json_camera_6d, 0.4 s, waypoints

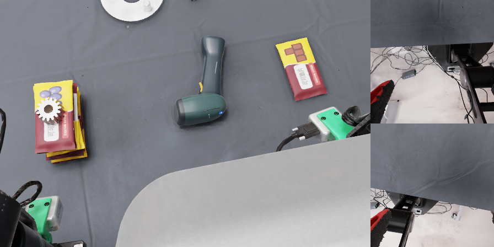R 218 93 608, -1 37 93, 93 -33 14, 98. L -170 216 567, 8 51 86, 99 -14 -1, 98. Camera 785, 0 -28 -96
{"right": {"position": [0.218, 0.093, 0.608], "rotation": [-0.362, -0.868, 0.340, 0.932, -0.334, 0.141], "gripper": 0.098}, "left": {"position": [-0.170, 0.216, 0.567], "rotation": [-0.120, -0.851, 0.512, 0.990, -0.144, -0.008], "gripper": 0.098}}

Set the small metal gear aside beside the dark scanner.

{"right": {"position": [0.218, 0.093, 0.608], "rotation": [-0.362, -0.868, 0.340, 0.932, -0.334, 0.141], "gripper": 0.098}, "left": {"position": [-0.176, 0.190, 0.575], "rotation": [0.057, -0.873, 0.485, 0.996, 0.013, -0.093], "gripper": 0.072}}
